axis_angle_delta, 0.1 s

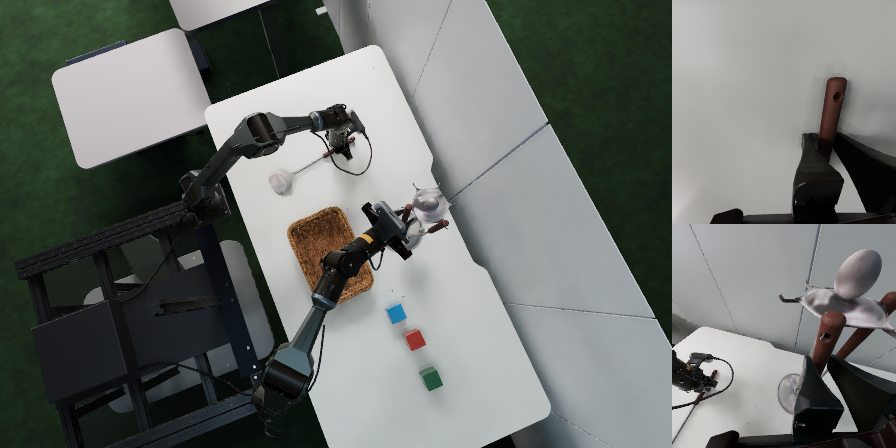R 497 -5 336, 87 24 -43, 28 -96 3, 24. L 457 349 13, -3 0 -100, 14 -99 0, 32. Camera 274 -96 1248, 6 15 -99, 93 -38 0

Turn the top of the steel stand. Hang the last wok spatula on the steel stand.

right position: 0.2 -1.9 1.1; rotation: 0.10 0.09 0.99 9.6; gripper: 2.3
left position: 0.2 -0.3 -0.3; rotation: -0.18 -0.66 -0.73 0.7; gripper: 2.2
